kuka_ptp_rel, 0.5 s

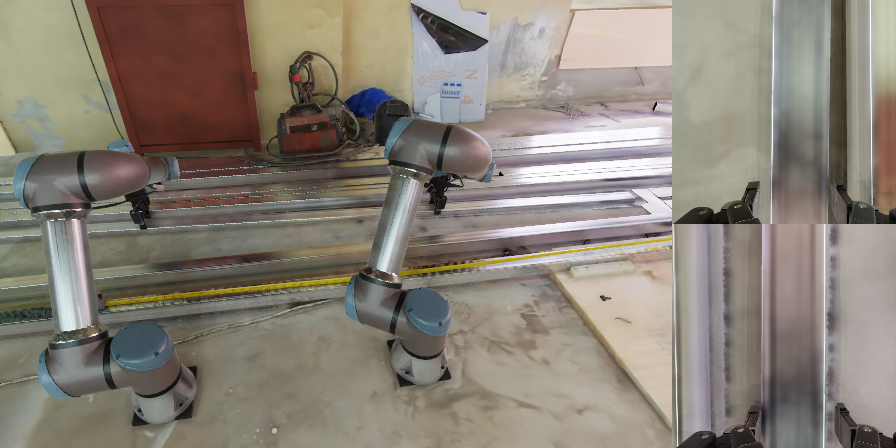R joints 56 -53 88 -125 -91 -120, 639 -597 26, 1 0 -100, -100 5 -1, 61. L joints 93 -51 80 -119 -90 97, 699 504 41, -1 0 -100, 100 -5 -1, 60. Camera -620 -10 1003, 77 -12 -62, -15 -99 0

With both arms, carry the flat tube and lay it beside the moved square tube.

R: PTP_REL {A1 -0.11, A2 -0.23, A3 0.38, A4 -0.15, A5 0.00, A6 -0.11}
R: GRIP(60.0)
L: GRIP(60.0)
